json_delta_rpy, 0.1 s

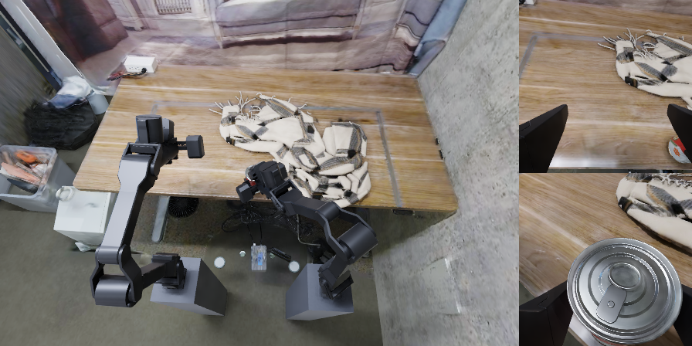R 350 15 84, 65 50 -57, 60 -80 -1, 62. L 349 234 277, 77 -7 -64, 0 -99 11, 86. Camera -130 -31 942, 50 2 -87, 5 -100 0

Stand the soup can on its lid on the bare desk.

{"right": {"position": {"x": 2.6, "y": -0.6, "z": 5.1}, "rotation": {"roll": 2.7, "pitch": 1.5, "yaw": -1.2}, "grip": 0.25}, "left": {"position": {"x": 0.2, "y": -4.6, "z": -3.2}, "rotation": {"roll": -3.9, "pitch": -0.3, "yaw": 0.5}}}
